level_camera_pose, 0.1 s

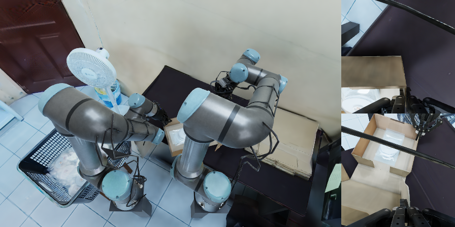R 244 884 658, -36 93 -11, -53 -11 84, 3. L -27 1002 593, 51 85 14, -27 1 96, 4. Camera 1064, -2 84 54, 100 2 0
R561721415464593489447489584003 L493750398551585514473501596004

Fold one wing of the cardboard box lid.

R561721414464593490443487581026 L493750398551585514473501596000
